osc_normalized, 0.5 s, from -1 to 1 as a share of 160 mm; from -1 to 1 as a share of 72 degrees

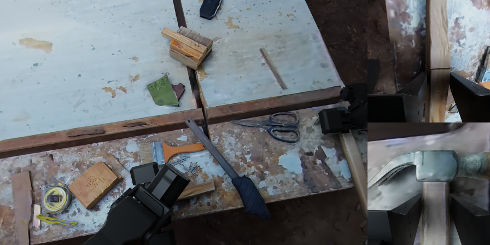R 436 -415 18, 17 1 -98, 0 -100 -1, 28. L 275 96 29, 30 -6 -95, 94 17 29, 22. Camera 161 42 748, 40 -3 -91, -8 -100 0

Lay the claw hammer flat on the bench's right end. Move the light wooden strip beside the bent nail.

[0.005, 0.006, 0.011, 0.006, -0.003, -0.001, -0.18, 0.000, 0.002, -0.002, 0.001, -0.002, 0.002, -0.02]
